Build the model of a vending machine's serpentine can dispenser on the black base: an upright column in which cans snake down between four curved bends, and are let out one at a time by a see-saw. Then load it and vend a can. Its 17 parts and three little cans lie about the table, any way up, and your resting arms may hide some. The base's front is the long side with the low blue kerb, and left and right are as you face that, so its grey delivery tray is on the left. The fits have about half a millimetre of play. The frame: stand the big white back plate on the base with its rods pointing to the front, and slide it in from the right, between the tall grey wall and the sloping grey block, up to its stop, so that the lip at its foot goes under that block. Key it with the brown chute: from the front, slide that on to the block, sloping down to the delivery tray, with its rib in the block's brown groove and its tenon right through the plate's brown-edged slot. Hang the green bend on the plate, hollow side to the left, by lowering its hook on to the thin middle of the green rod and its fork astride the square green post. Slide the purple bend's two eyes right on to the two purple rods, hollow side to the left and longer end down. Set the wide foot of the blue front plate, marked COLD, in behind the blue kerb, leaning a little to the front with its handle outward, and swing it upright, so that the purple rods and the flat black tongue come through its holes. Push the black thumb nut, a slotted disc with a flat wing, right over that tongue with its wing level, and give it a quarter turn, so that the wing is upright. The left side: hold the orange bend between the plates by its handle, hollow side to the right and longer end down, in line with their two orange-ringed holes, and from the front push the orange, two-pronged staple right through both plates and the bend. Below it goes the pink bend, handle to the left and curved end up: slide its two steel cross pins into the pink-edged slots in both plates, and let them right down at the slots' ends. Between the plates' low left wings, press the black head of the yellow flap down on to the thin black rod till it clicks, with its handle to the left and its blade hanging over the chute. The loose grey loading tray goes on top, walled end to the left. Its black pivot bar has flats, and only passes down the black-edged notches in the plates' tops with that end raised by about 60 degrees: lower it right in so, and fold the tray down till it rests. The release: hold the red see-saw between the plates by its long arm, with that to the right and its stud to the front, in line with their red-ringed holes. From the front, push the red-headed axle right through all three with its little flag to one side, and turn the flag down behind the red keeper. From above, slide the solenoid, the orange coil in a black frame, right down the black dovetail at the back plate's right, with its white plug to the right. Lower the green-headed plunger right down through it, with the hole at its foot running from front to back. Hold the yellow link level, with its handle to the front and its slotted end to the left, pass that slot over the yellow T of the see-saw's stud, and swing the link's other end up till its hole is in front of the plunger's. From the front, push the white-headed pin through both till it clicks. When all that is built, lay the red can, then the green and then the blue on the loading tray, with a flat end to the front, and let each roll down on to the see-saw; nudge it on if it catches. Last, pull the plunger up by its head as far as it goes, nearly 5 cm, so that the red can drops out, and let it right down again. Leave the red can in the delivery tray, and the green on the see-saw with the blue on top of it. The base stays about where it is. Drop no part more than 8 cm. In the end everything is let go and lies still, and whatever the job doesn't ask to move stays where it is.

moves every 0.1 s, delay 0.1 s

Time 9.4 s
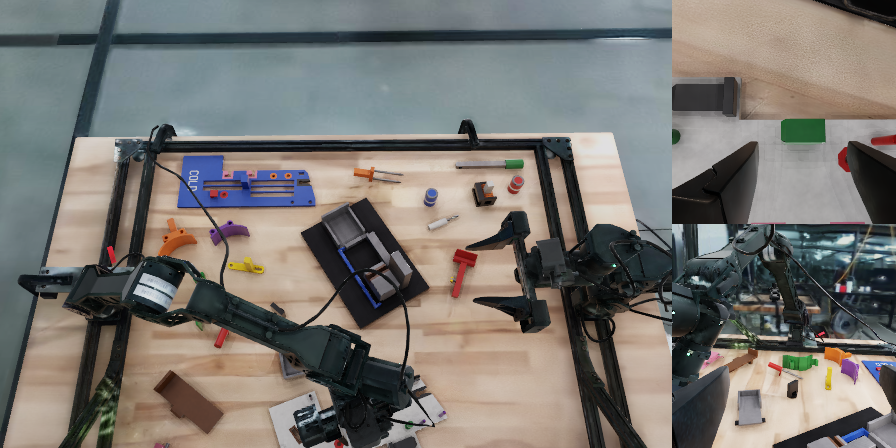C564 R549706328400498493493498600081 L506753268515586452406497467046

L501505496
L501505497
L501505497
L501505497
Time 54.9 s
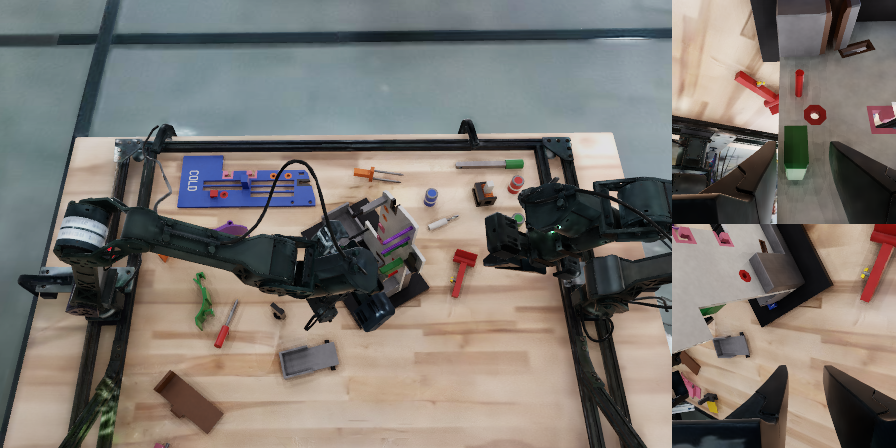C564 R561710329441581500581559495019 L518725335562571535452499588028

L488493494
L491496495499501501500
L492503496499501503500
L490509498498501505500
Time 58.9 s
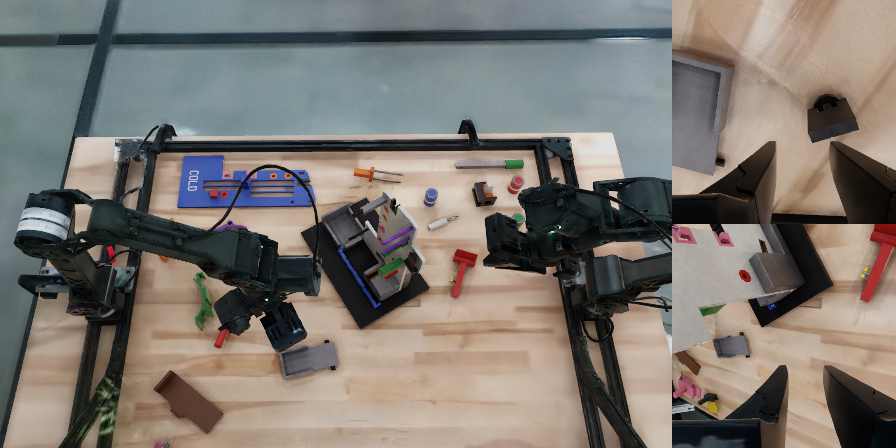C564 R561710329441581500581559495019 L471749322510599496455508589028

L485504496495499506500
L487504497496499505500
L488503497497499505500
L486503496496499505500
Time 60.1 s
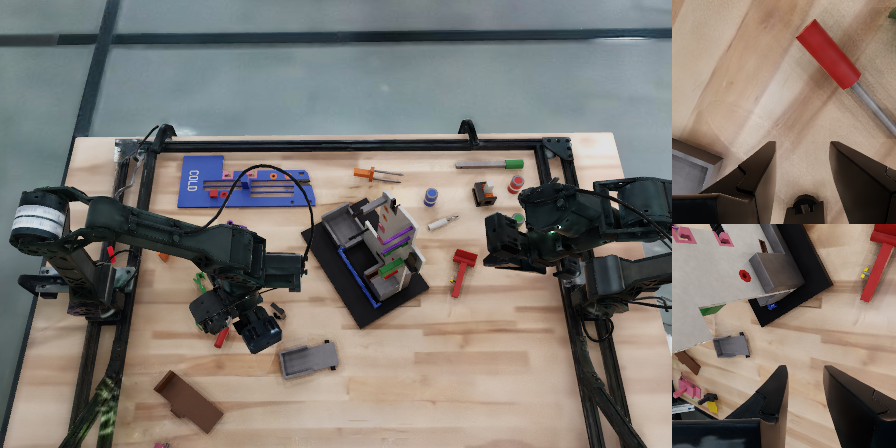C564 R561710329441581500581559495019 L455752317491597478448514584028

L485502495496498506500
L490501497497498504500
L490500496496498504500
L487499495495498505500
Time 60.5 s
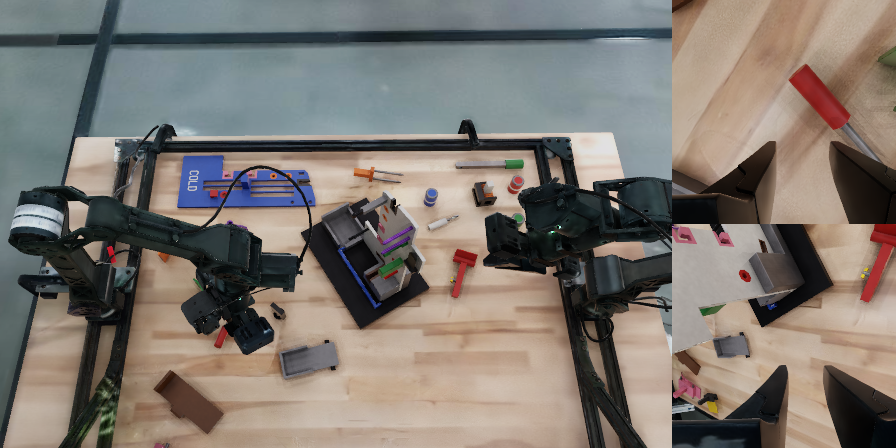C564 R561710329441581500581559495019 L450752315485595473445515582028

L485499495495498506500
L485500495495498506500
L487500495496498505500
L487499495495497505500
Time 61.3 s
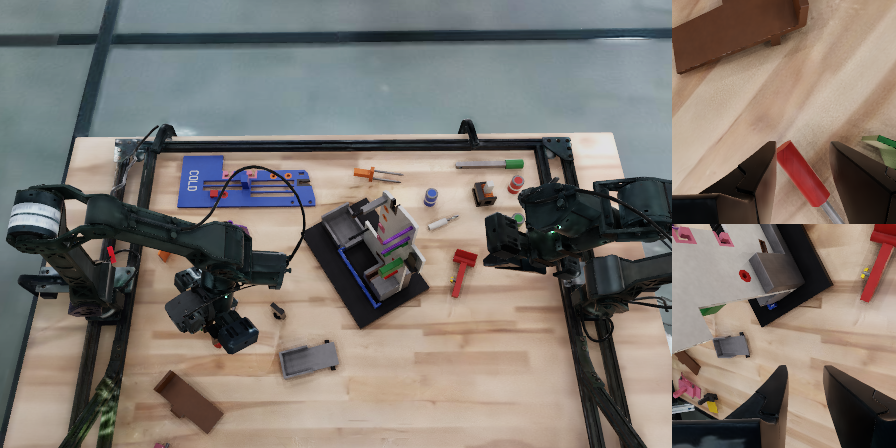C564 R561710329441581500581559495019 L438751310473587458437517576028

L489497495496497505500
L488497494495496506500
L487497493494496506500
L488496494495497505500
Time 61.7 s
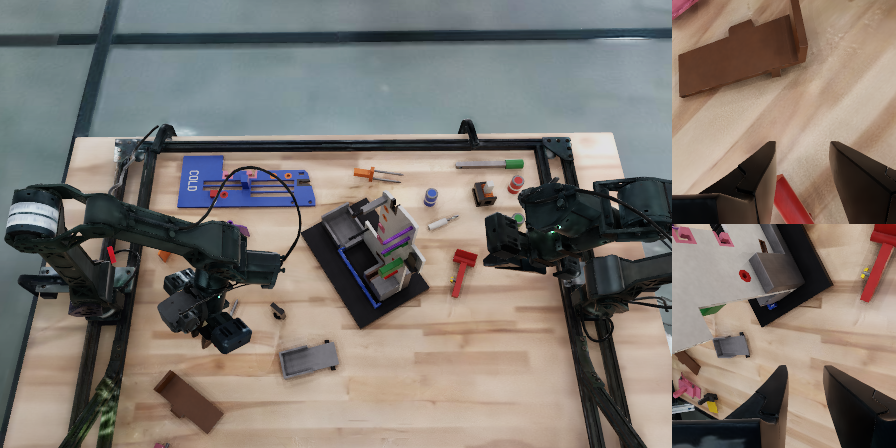C564 R561710329441581500581559495019 L434750308469582452432517571028

L491497496496498504500
L492497496496497504500
L492497496496497504500
L492497496497497504500
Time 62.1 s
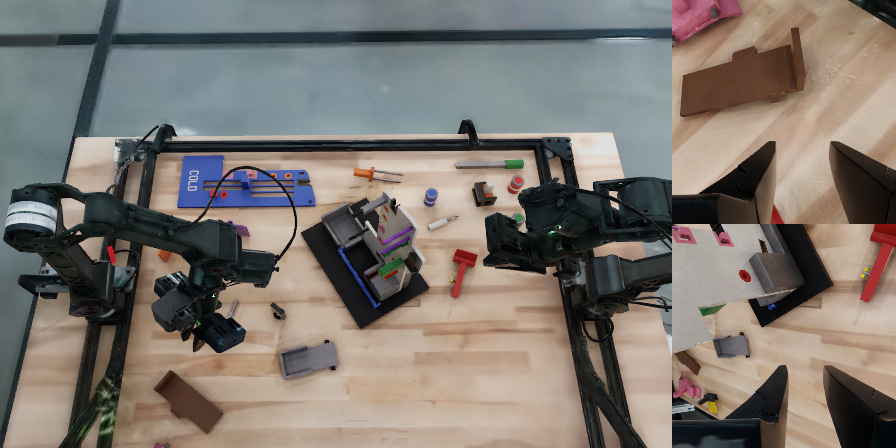C564 R561710329441581500581559495019 L430748306467577446428517568028

L493496496497498504500
L494497496497498503500
L494497497497498503500
L494498497497498503500
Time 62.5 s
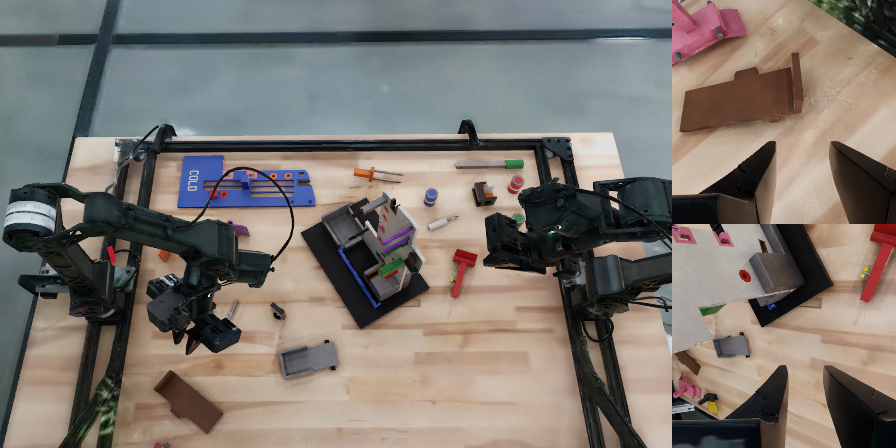C564 R561710329441581500581559495019 L427747304465573441425516565028

L496498498498499502500
L497500497
L497502497499499501500
L497502496
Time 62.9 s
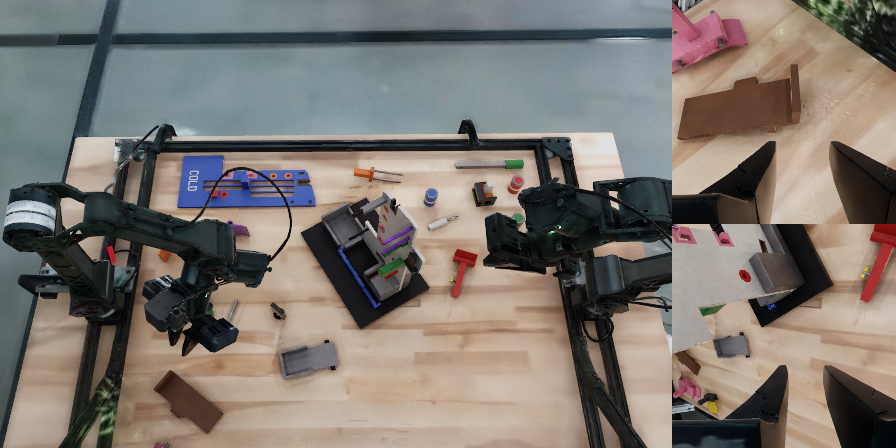C564 R561710329441581500581559495019 L426747303464571439424515563028

L497502496
L497502496500499501500
L497502496
L497502496499499501500
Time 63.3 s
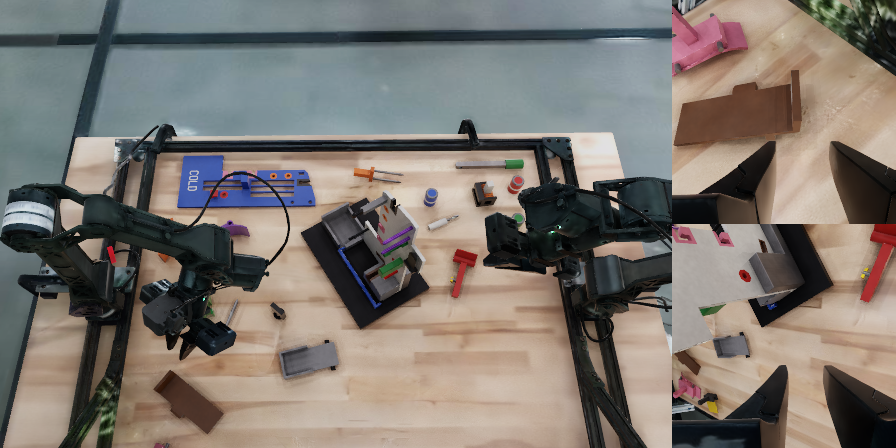C564 R561710329441581500581559495019 L424748302464570438423515562028

L497503496
L497502497499500501500
L498502498
hold
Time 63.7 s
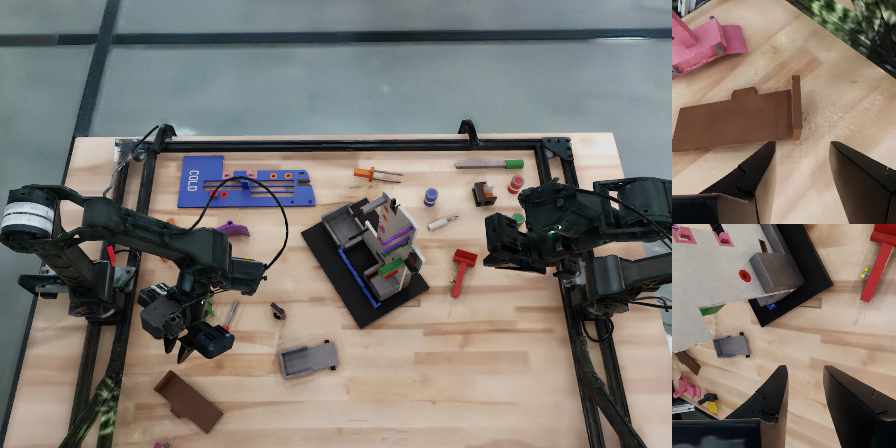C564 R561710329441581500581559495019 L424748301464569438423515561028

hold
hold
hold
L498503497
L497506494
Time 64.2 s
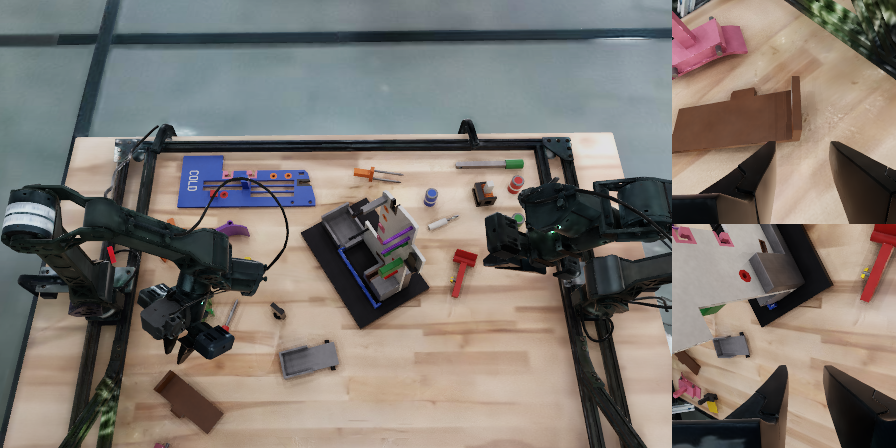C564 R561710329441581500581559495019 L423749300464569437423515562028

L496507493
L497506494
L497505494
L498505495
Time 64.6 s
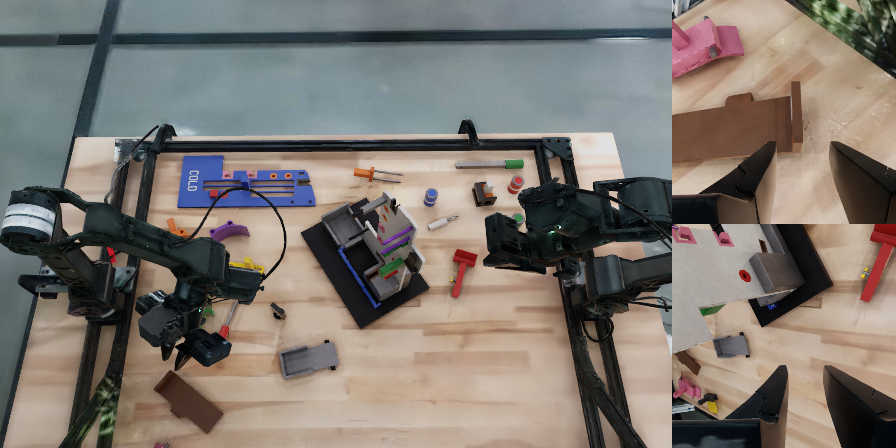C564 R561710329441581500581559495019 L422751298463569437423515562028

L498504496
L499504496
L498504496
L498504496
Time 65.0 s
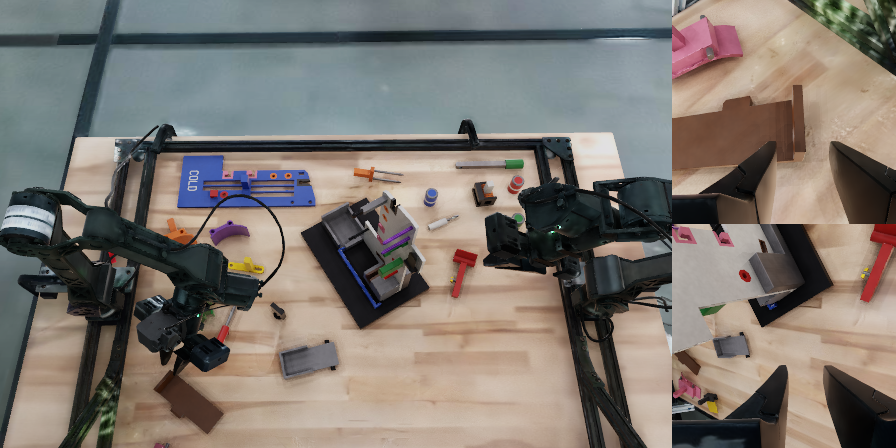C564 R561710329441581500581559495019 L421753296463569438423515562028

L498503497
L498503497
L498504497
L499503498
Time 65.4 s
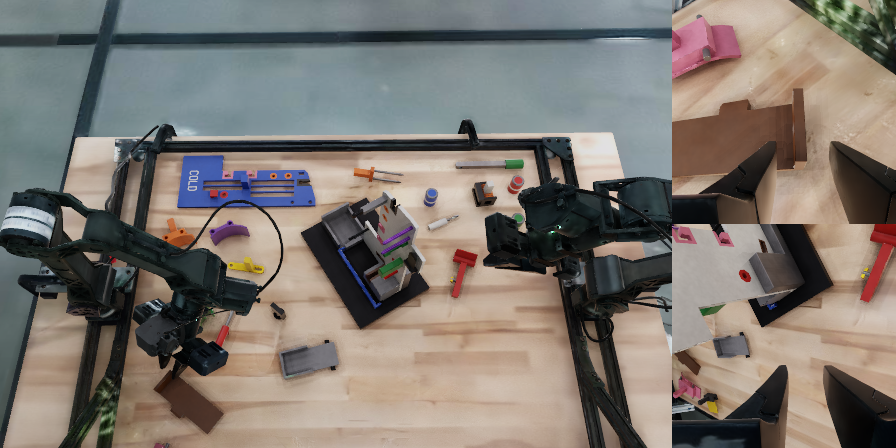C564 R561710329441581500581559495019 L420754295463569438423515562028

L499502498499500499500
L498503497
L498503496
L498503496
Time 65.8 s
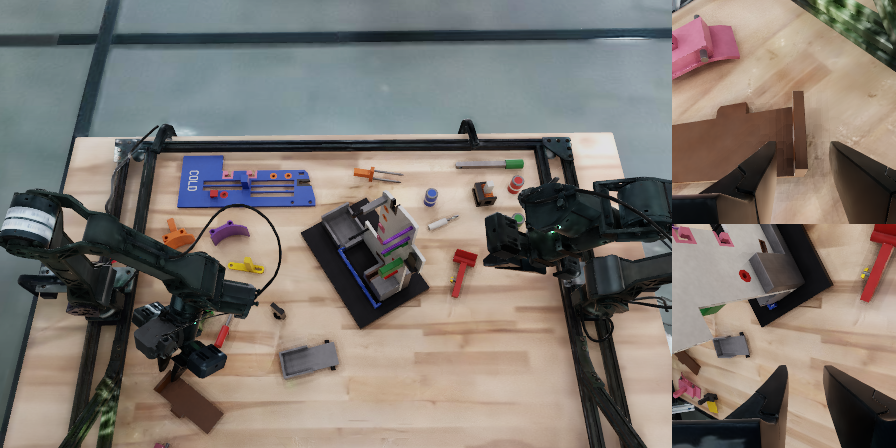C564 R561710329441581500581559495019 L420755294464569437423516561028

L499503497
L499502498500500500472
L500501499500500500472
L500500500500500500485
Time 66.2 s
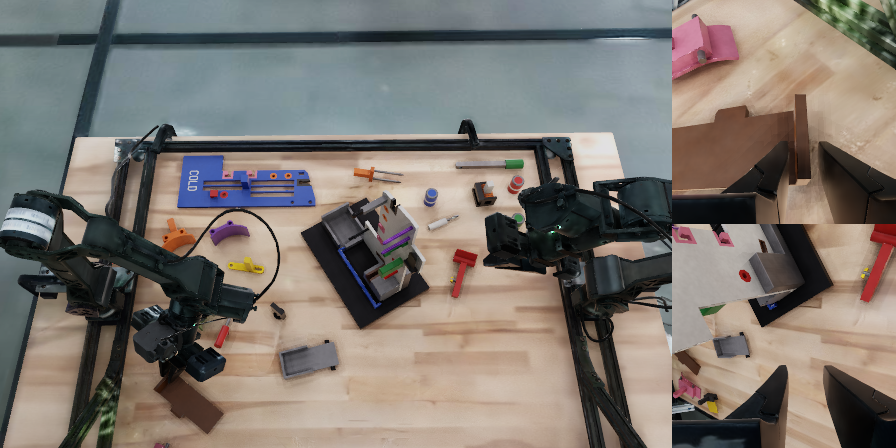C564 R561710329441581500581559495019 L419756293464569437423516561011

L501500500500500500495
L500500500500500500495
L500500500500500500495
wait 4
L500492500
L500483500
L507477502503498500495
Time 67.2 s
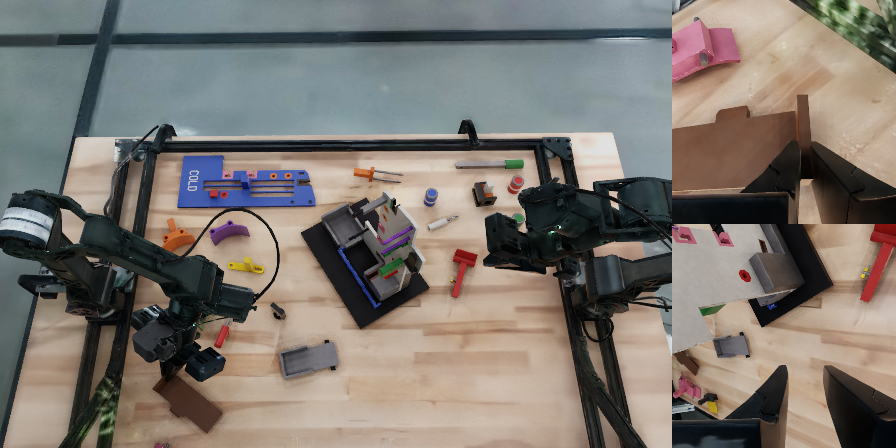C564 R561710329441581500581559495019 L419754293464569437423516561006

L512475504507495501495
L515483506508494501495
L514492506508494501495
L514497505507494501495
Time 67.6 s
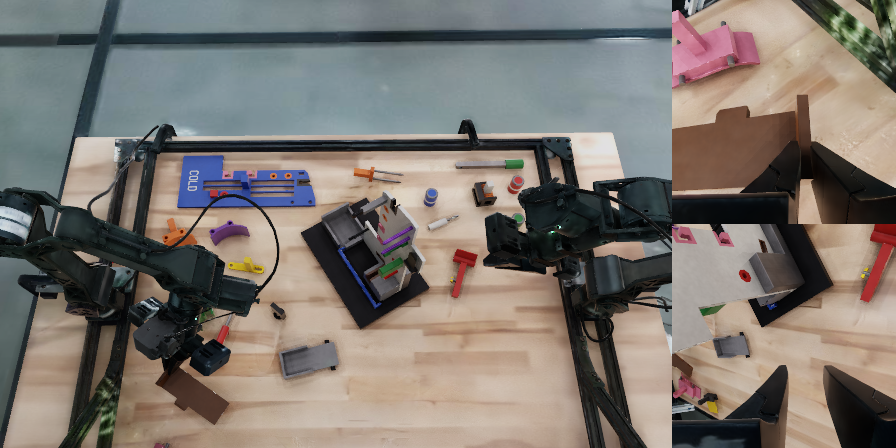C564 R561710329441581500581559495019 L423747295466573441419509558006

L515497505507494501495
L510497504505496501495
L510497504505496501495
L512496504506495501495
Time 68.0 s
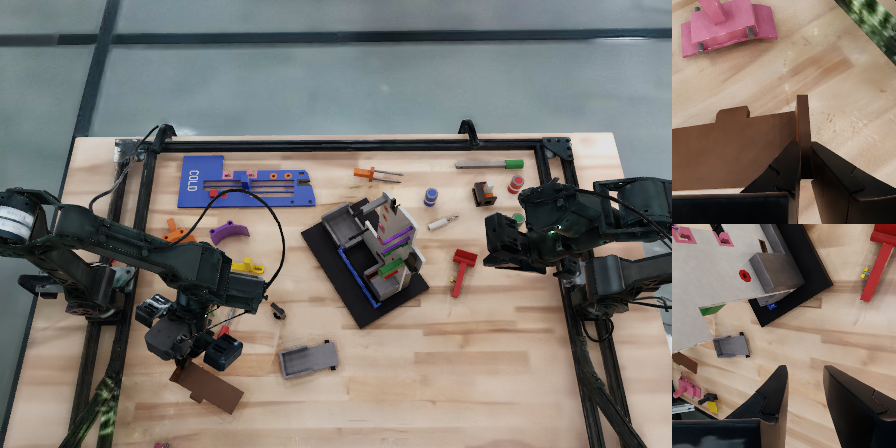C564 R561710329441581500581559495019 L428746297469578445415503553006

L514495505507493500495
L514495506507493500495
L510497504505495500495
L510496504505495500495
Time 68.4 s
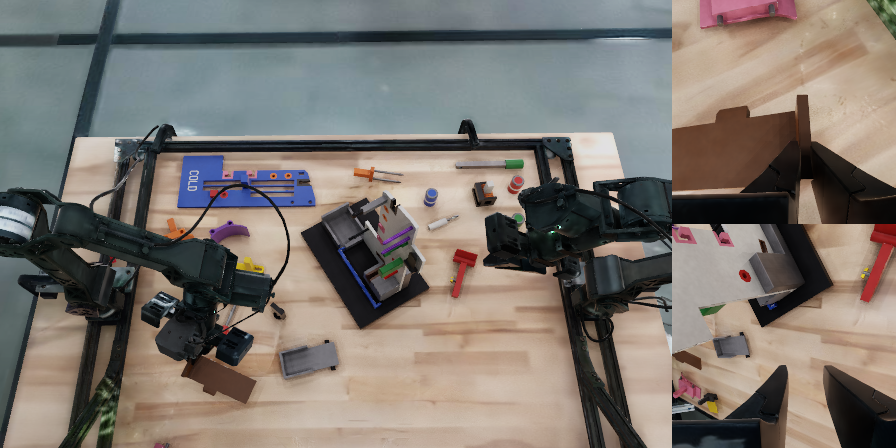C564 R561710329441581500581559495019 L433745299473582450411498545006

L511495505505494500495
L514494506506494500495
L514495506506493500495
L510496504505495500495
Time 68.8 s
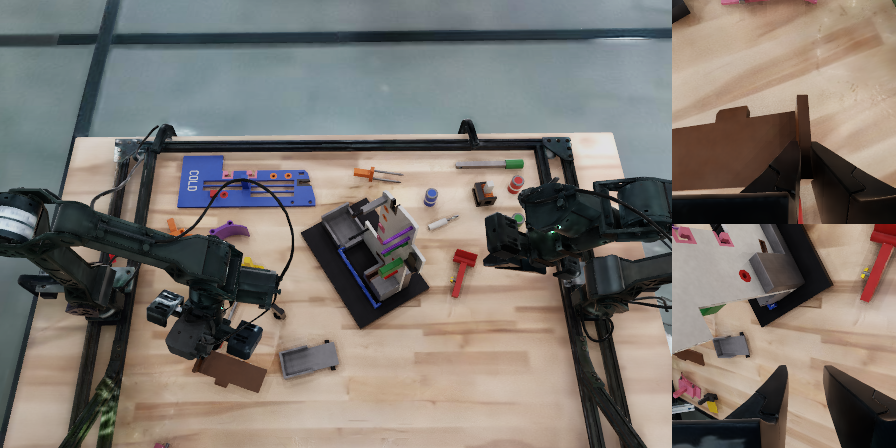C564 R561710329441581500581559495019 L438743301476586454408494538006

L509496504504495500495
L511495505505493499495
L513493506506492499495
L513493506506492499495
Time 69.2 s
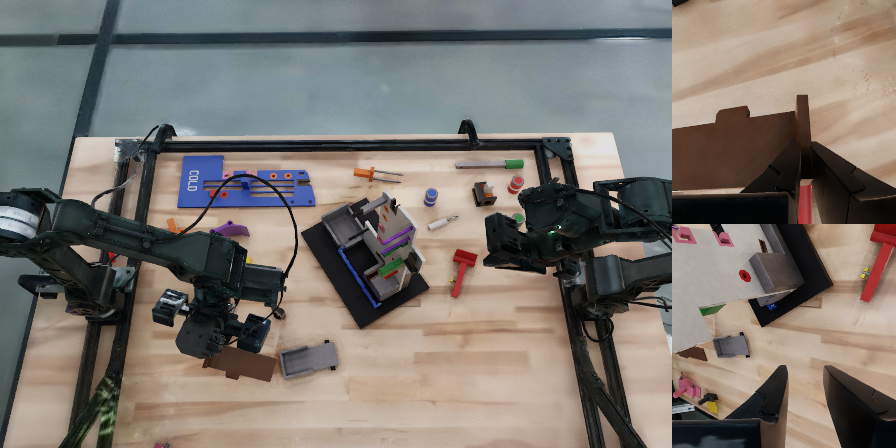C564 R561710329441581500581559495019 L442741303480589459405492529006

L510495504504495500495
L509495504504494500495
L511494505505493499495
L513493506505492498495
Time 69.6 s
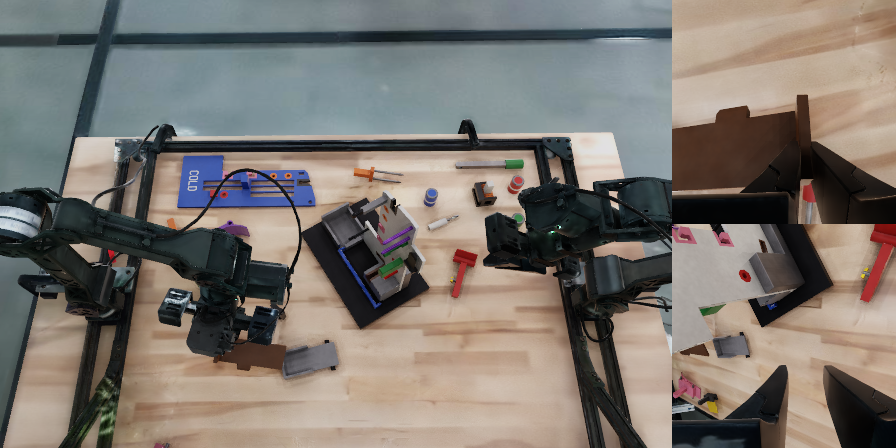C564 R561710329441581500581559495019 L446739305484591463403491520006

L513493506505492498495
L508496504503495499495
L508496504503495499495
L510495505504492499495
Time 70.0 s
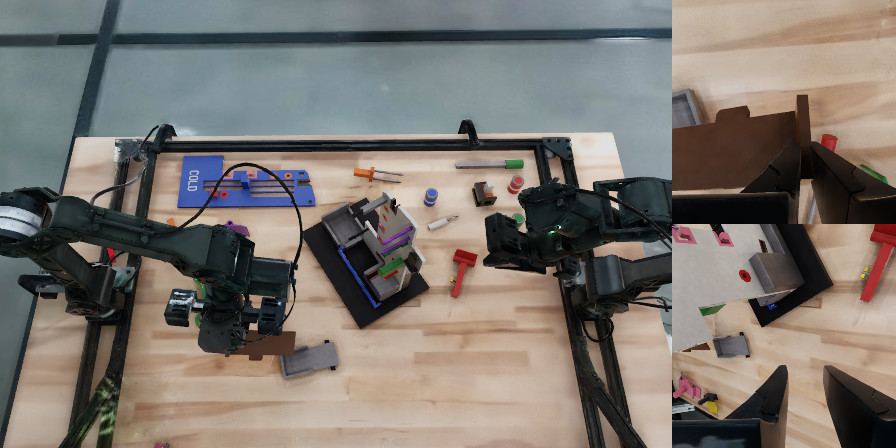C564 R561710329441581500581559495019 L451737307488594467401491511006

L512493506505492498495
L511494506504492499495
L508496504503494499495
L507497503502494499495
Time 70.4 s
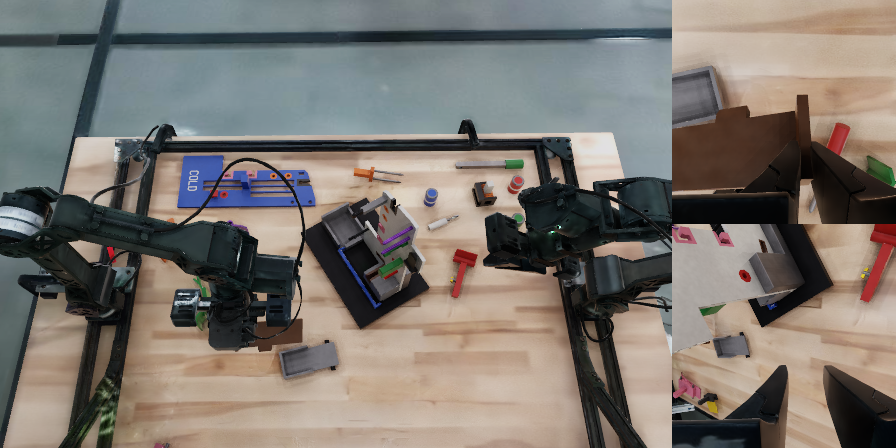C564 R561710329441581500581559495019 L454735309492596472400492500006

L508498503503494499495
L509497504503494498495
L508498504502495499495
L507498503502495499495
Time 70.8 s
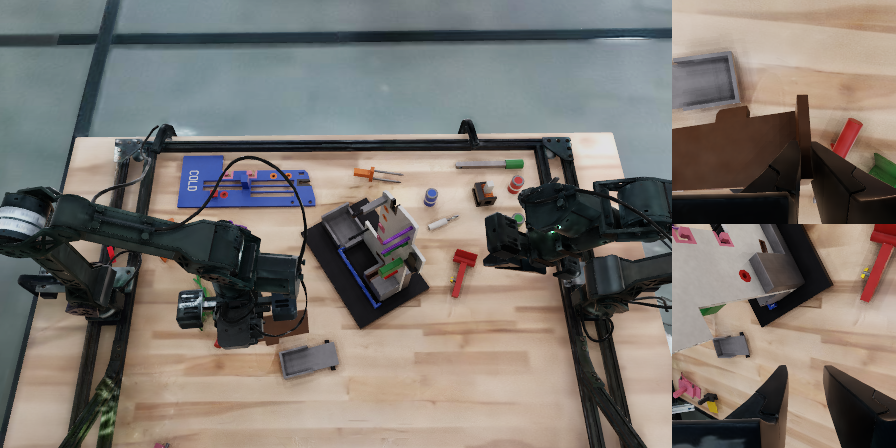C564 R561710329441581500581559495019 L457735311496597475401494492006

L506498503502495499495
L505499503502496499495
L505499502501496499495
L505499502501496499495
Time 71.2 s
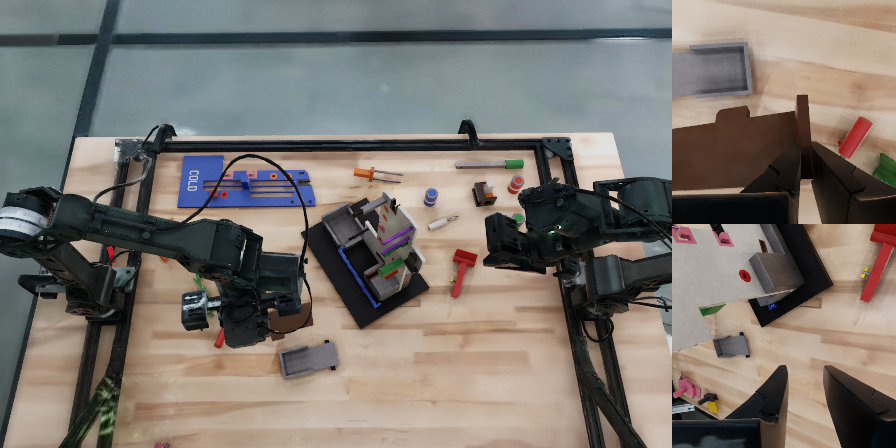C564 R561710329441581500581559495019 L459734312498597477401495486006

L505499502502496499495
L506499502502496499495
L506500502501496499495
L505500502501496499495
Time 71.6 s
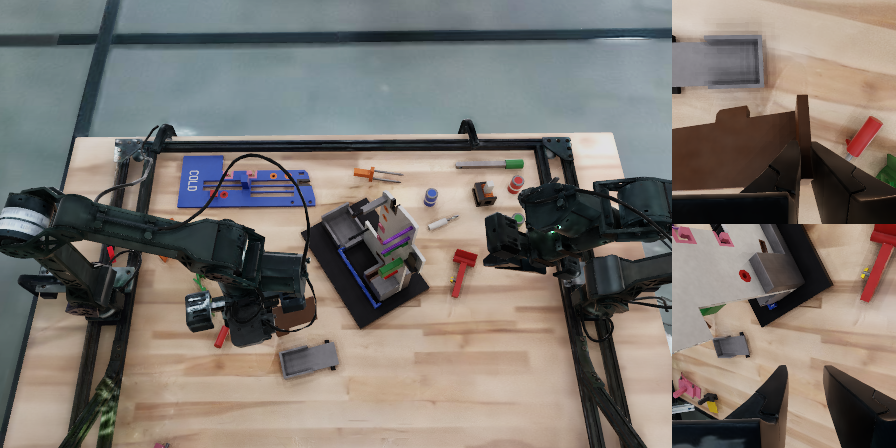C564 R561710329441581500581559495019 L461734313500598480402496480006

L505499502501496498495
L505499502501496499495
L505500502501496499495
L504500502501497499495
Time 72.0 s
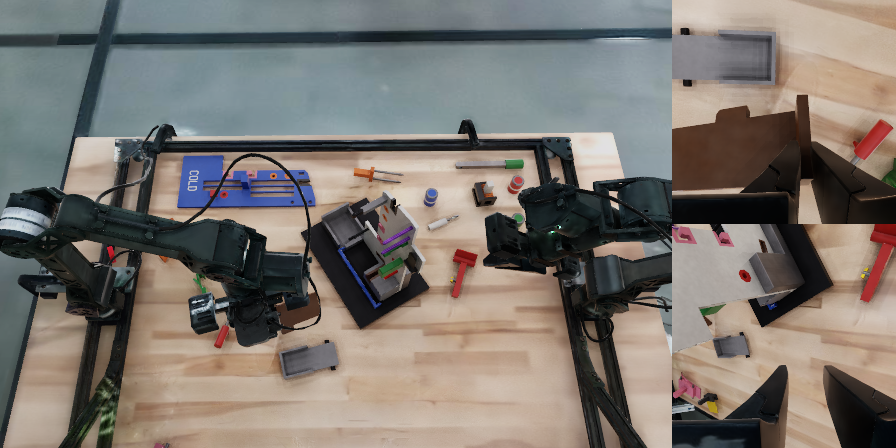C564 R561710329441581500581559495019 L463734314503598481403498475006

L502500501
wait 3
L501500501500499500495
L505501502501496499495
L509503503502493498495
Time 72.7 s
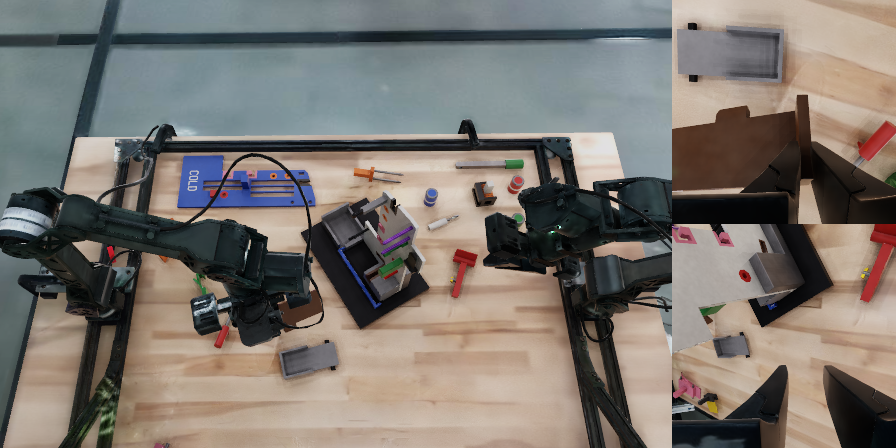C564 R561710329441581500581559495019 L464735314504598482404499472006

L513505504503489497495
L516506505503485496495
L519507507503482495495
L522508508502479494495
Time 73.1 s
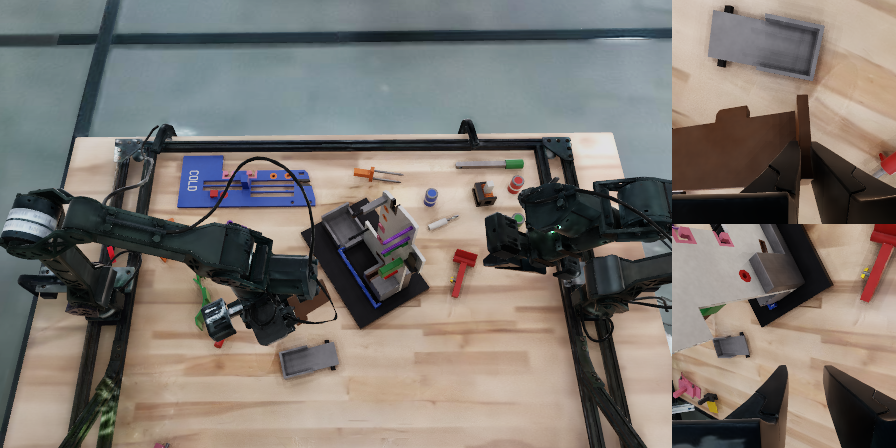C564 R561710329441581500581559495019 L470737316511599487410504457006

L525508509502477493495
L527507509502475491495
L528507510501473490495
L528507510500471489495
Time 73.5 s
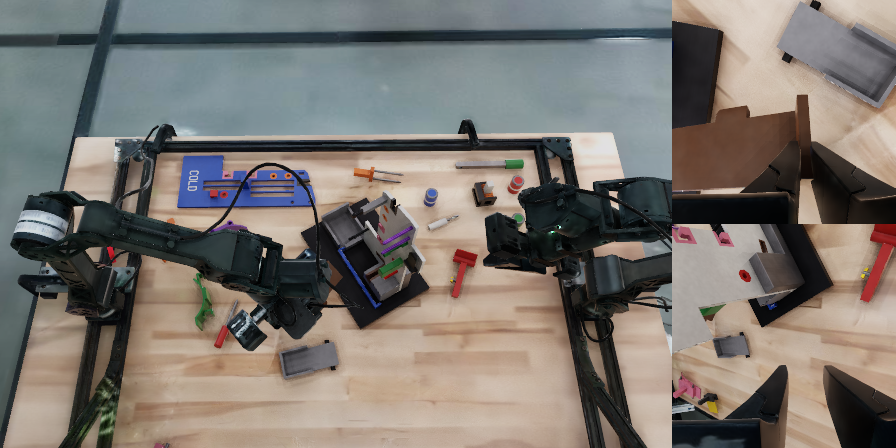C564 R561710329441581500581559495019 L480740320524597496430515431006

L528506511499470488495
L529504511498471487495
L528503511496471486495
L526502510495471485495
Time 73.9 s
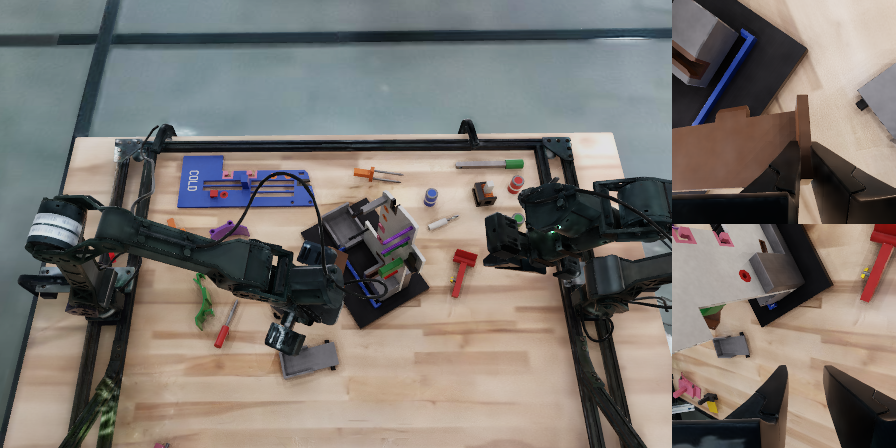C564 R561710329441581500581559495019 L492742324539592509466523409006

L525501510494472484495
L523501510494473484495
L521500510493475485495
L519499509493477485495
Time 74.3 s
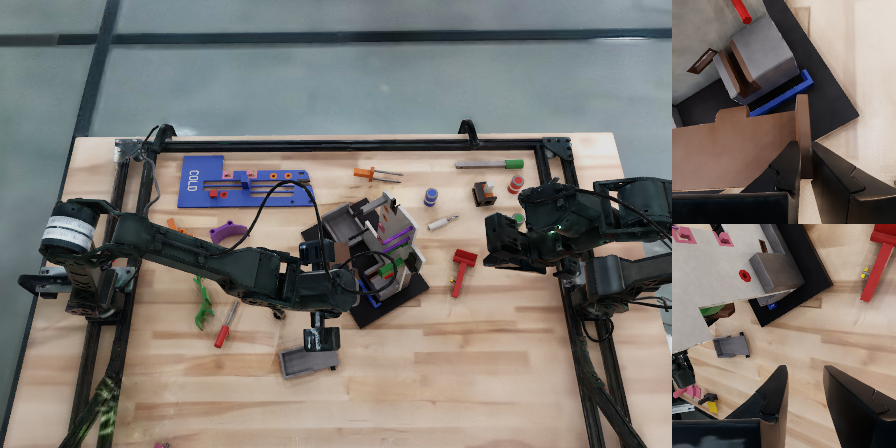C564 R561710329441581500581559495019 L502743329552583520508519402006

L517499507493479486495
L514499506493482487495
L511499506494485489495
L509498505495488490495
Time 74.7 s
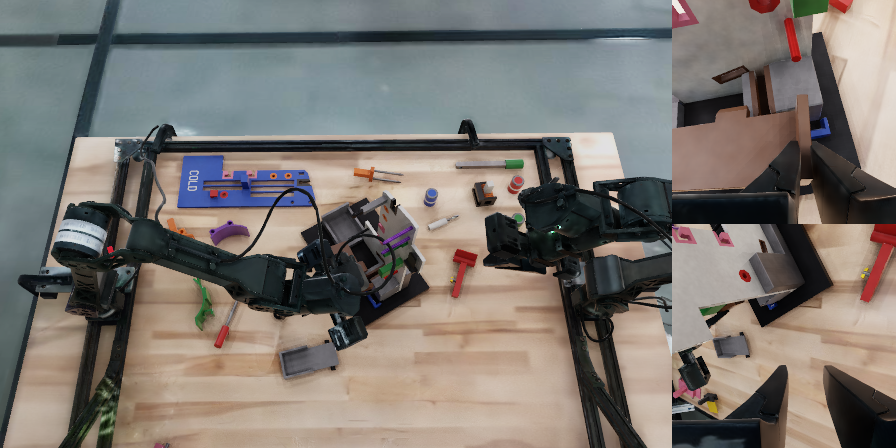C564 R561710329441581500581559495019 L508743332560574529538506408006

L506499503496491493495
L504499502497495496495
hold
hold
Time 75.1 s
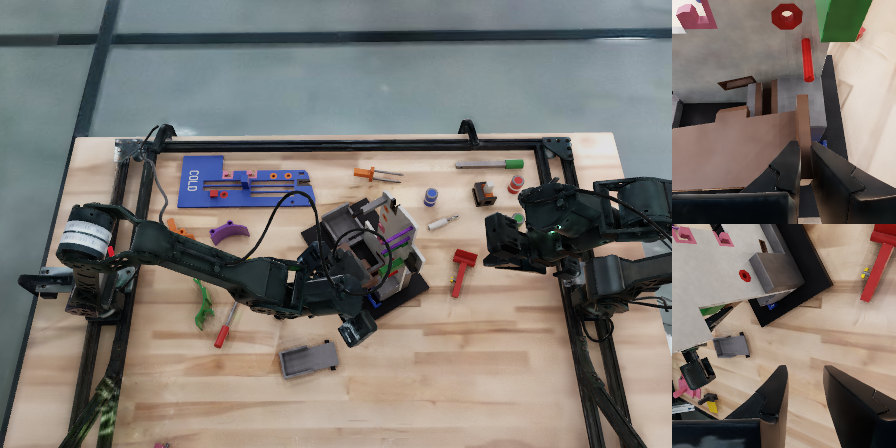C564 R561710329441581500581559495019 L510742333563571533547499412006

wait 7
L501500502
L502501504501499500495
L502501504
L502501504
L502500503
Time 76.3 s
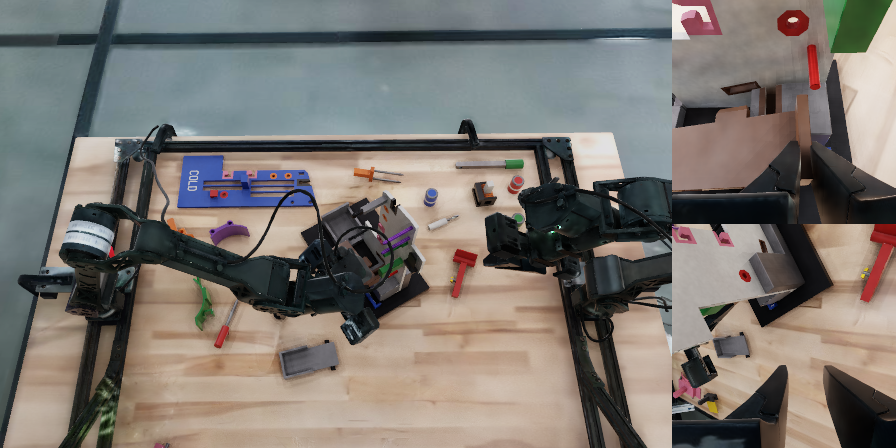C564 R561710329441581500581559495019 L511743334563570534548499412006

L502501501
L501503499
L501503498
L501503498
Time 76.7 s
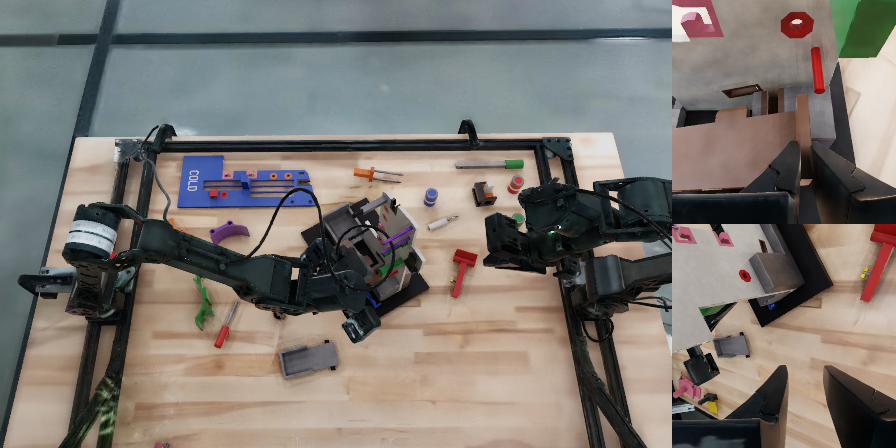C564 R561710329441581500581559495019 L512743335563570534548499412006

L501504499
L500505499
L500505500
L500505501
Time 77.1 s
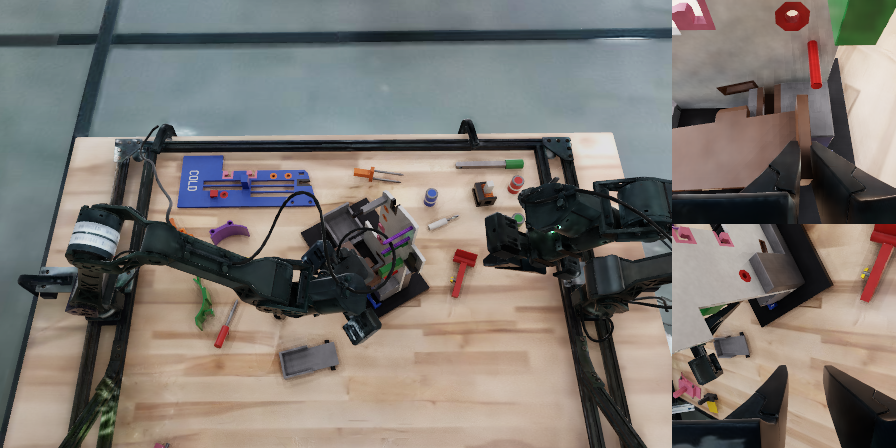C564 R561710329441581500581559495019 L512745334563570534548499412006

L500505500
L500504500
L501503501
L503501502
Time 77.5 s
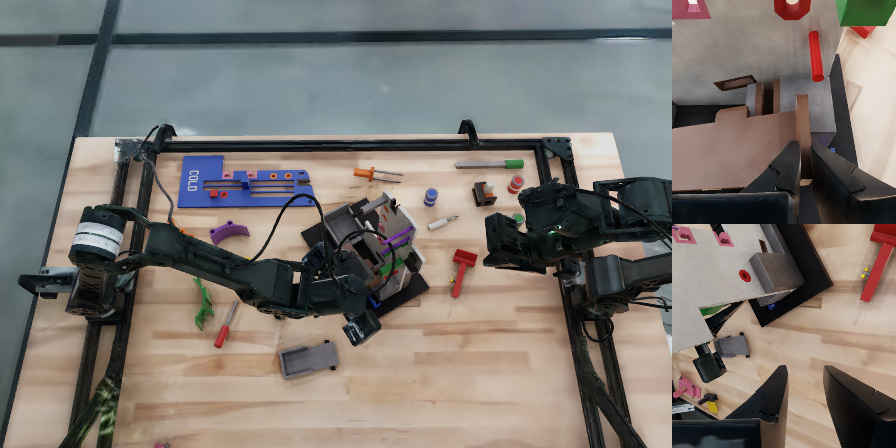C564 R561710329441581500581559495019 L512746335563570534548499412006

L504500502
L503500501
L503500502
L504500502
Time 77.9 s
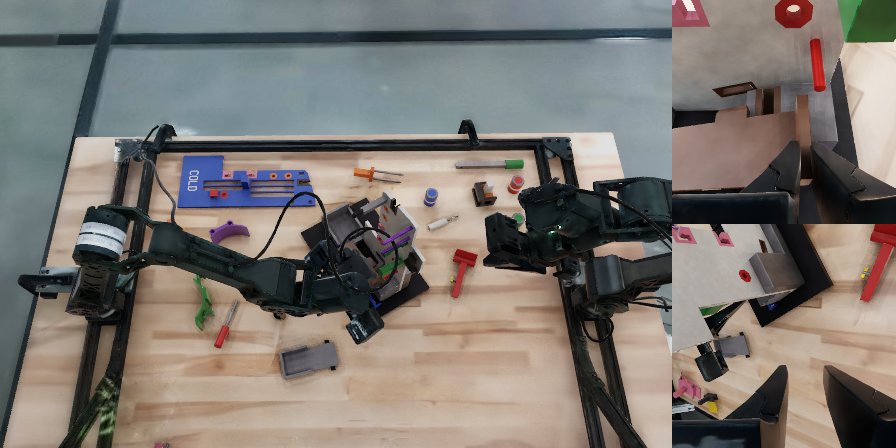C564 R561710329441581500581559495019 L514746335563570534548499412006

L504500503
L503500502
L503500501
L504500502
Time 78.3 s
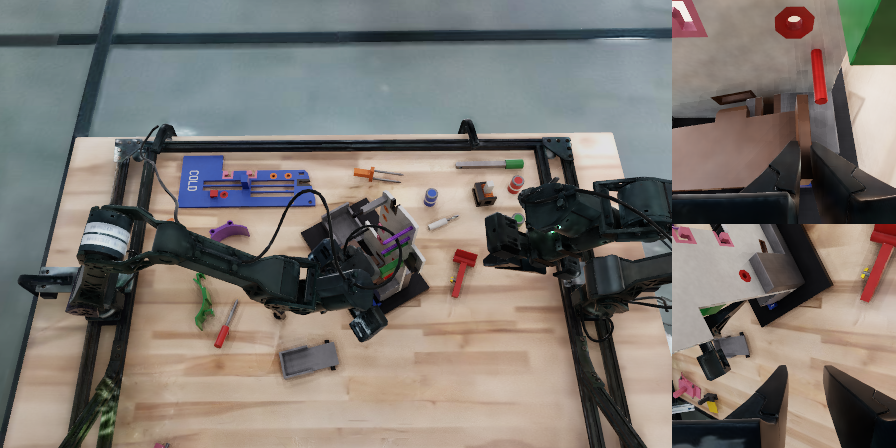C564 R561710329441581500581559495019 L515746336563570534548499412006

L504501502
L503500502
L503500502
L503500502
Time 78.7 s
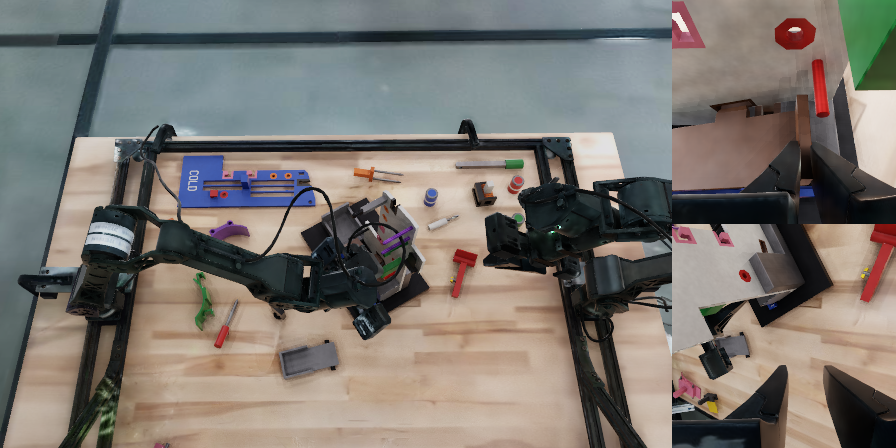C564 R561710329441581500581559495019 L517746337563570534548499412006

L503501502
L503501502
L504500502
L504500502
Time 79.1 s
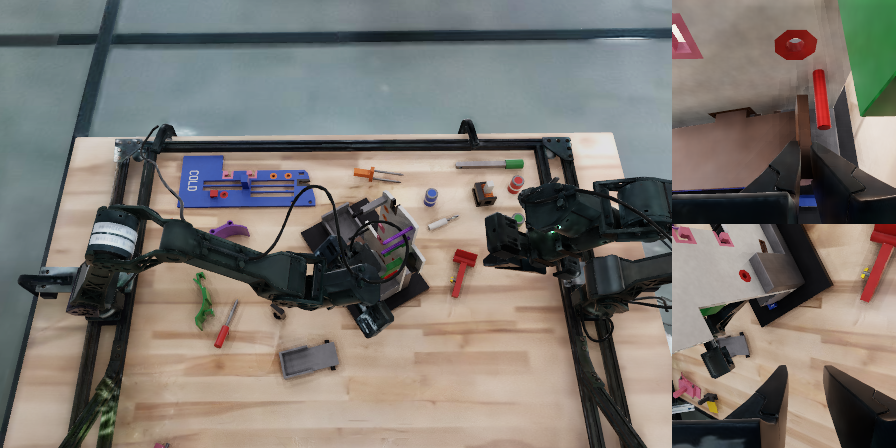C564 R561710329441581500581559495019 L518746338563570534548499412006

L504500502
L503500503
L502500502
L500500500
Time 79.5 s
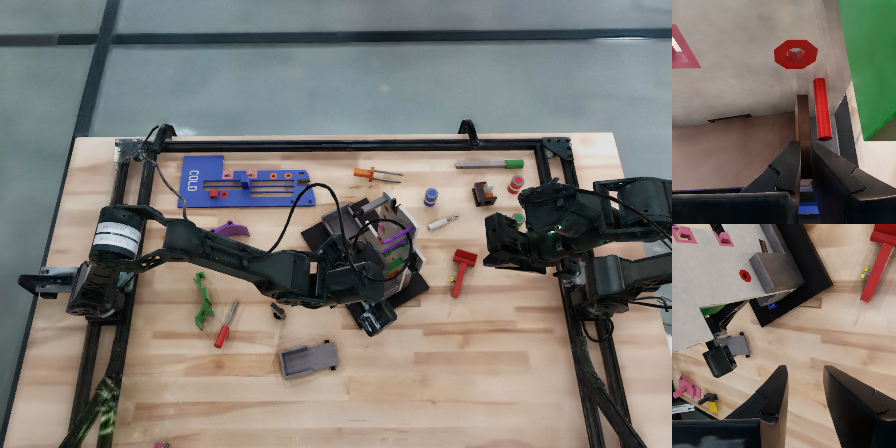C564 R561710329441581500581559495019 L519746338562570534548499412006

hold
hold
hold
hold
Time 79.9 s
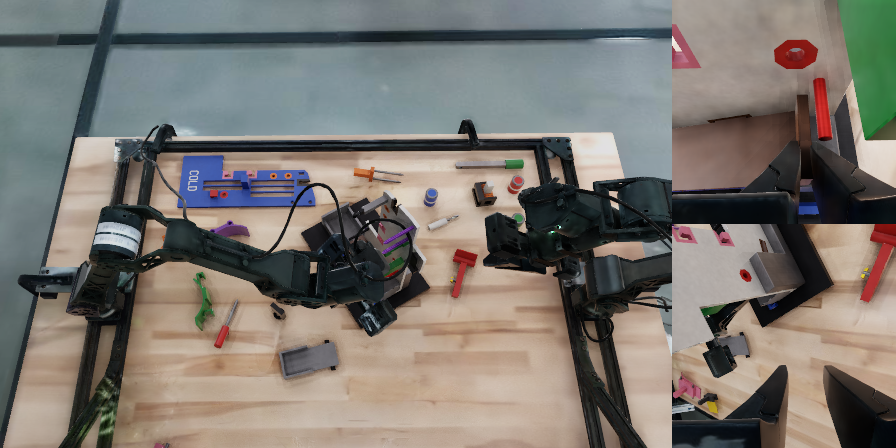C564 R561710329441581500581559495019 L519746338563570534548499412006

L501500500500500500517
L500501501500500500517
L501500500500500500513
hold
hold
